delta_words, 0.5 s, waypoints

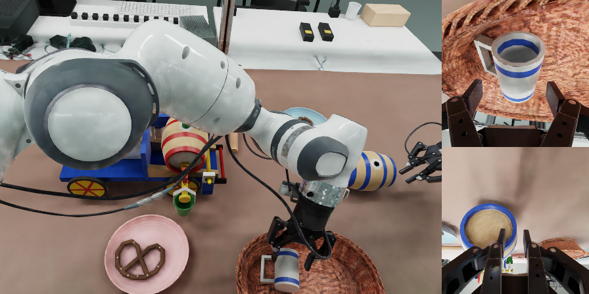R 626 650 511, -63 76 -15, 24 1 -97, 26. L 232 668 244, -20 84 -50, 98 14 -15, 74. Camera 745, 8 75 66, 99 -10 0

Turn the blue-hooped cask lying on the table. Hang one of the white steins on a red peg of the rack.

R tipaway 0 close 1 L right 2 down 3 away 2 tipaway 1 open 1
